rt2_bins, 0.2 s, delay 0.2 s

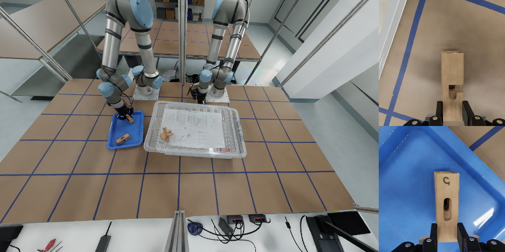R 377 -425 69, -1 1 -100, -78 62 1, 28. L 217 163 68, 0 0 -100, -94 -33 0, 28. Camera 870 7 819, -49 7 -87, 2 100 6

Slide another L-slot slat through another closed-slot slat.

0 140 152 165 147 141 136 255 135 121 173 128 128 144 255
